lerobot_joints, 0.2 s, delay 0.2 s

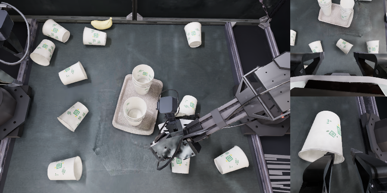R joints 23 35 10 -19 103 111, -35 -201 52, 62 -61 -50, -13 -71 70, 29. L joints 6 -50 35 -1 76 7, 14 272 279, 0 -48 -88, -100 -2 1, 63. Camera -244 0 711, 40 -5 -92, -2 -100 5
{"right_j1.pos": 22.6, "right_j2.pos": 34.8, "right_j3.pos": 9.7, "right_j4.pos": -19.3, "right_j5.pos": 102.7, "right_j6.pos": 110.8, "right_grip.pos": 45, "left_j1.pos": 6.1, "left_j2.pos": -49.6, "left_j3.pos": 35.1, "left_j4.pos": -0.9, "left_j5.pos": 76.2, "left_j6.pos": 6.8, "left_grip.pos": 100}

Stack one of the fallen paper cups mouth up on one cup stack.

{"right_j1.pos": 22.0, "right_j2.pos": 34.3, "right_j3.pos": 9.9, "right_j4.pos": -19.4, "right_j5.pos": 102.3, "right_j6.pos": 110.6, "right_grip.pos": 0, "left_j1.pos": 6.1, "left_j2.pos": -49.6, "left_j3.pos": 35.1, "left_j4.pos": -0.9, "left_j5.pos": 76.2, "left_j6.pos": 6.8, "left_grip.pos": 100}
